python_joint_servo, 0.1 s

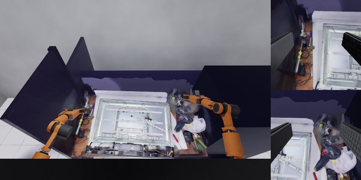R joints 113 -78 -86 -78 17 54 -8, 623 -391 499, 74 1 -67, 0 -100 -1, 71. L joints -80 -88 103 -101 17 46 -21, 552 409 437, 73 4 -68, 2 -100 -3, 73. Torso joints 420. Base. Camera 58 2 1244, 64 0 -77, 0 -100 0
right.servo_j([1.968, -1.354, -1.501, -1.356, 0.294, 0.938, -0.138])
right.gripper.move(0.071)
left.servo_j([-1.395, -1.541, 1.802, -1.760, 0.299, 0.798, -0.359])
left.gripper.move(0.073)
torso.move(0.420)
base.move(0.000, 0.000, 0.000)

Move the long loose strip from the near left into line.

base.move(0.010, 0.000, 0.000)
